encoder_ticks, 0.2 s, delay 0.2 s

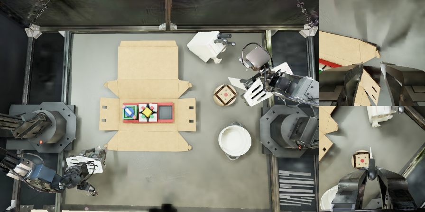R joints -28 -32 41 -14 63 28, 154 -263 186, 30 19 -93, 63 -78 5, 13. L joints -50 -6 54 37 55 13, -84 250 54, 37 -31 -87, -2 94 -35, 27. Camera 4 4 860, 10 3 -99, 2 -100 -3
1728,1680,2517,1893,2767,2365,13,1474,1978,2663,2467,2677,2191,27

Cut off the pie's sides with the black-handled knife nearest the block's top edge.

1751,1693,2534,1884,2776,2401,0,1474,1978,2663,2467,2677,2191,28
